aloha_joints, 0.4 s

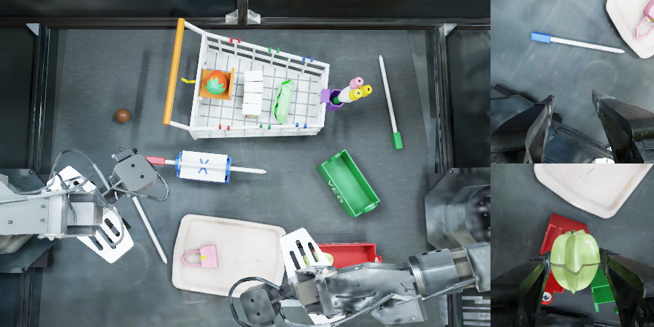R joints 13 5 14 -1 69 -8, -86 -111 131, 0 1 -100, 92 38 0, 48. L joints 1 -17 32 0 76 -41, 4 225 167, 0 2 -100, -76 -65 -1, 40. Camera 0 1 862, 14 -1 -99, 0 -100 1
[0.024, -0.305, 0.557, 0.008, 1.326, -0.710, 0.65, 0.230, 0.091, 0.245, -0.009, 1.207, -0.137, 0.77]

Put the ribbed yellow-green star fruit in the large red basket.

[-0.003, -0.308, 0.549, 0.010, 1.316, 0.166, 0.64, 0.255, -0.026, 0.464, -0.010, 1.130, 0.202, 0.60]
